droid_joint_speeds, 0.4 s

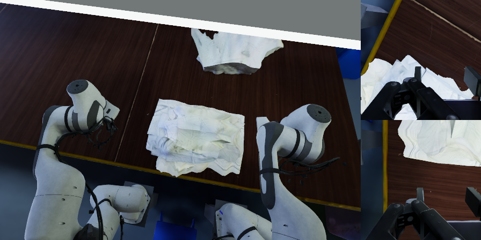R joints -17 -35 9 -131 6 96 73, 364 -328 426, 0 1 -100, 99 10 0, 63. L joints 5 -37 12 -136 7 100 72, 339 429 395, 0 0 -100, 87 50 0, 63. Camera 82 29 1218, 38 7 -92, 18 -98 0

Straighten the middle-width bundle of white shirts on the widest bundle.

[-0.01, -0.01, 0.01, 0.00, 0.01, 0.00, -0.01, 0.30, 0.00, 0.00, 0.00, 0.00, 0.00, 0.00, 0.00, 0.30]
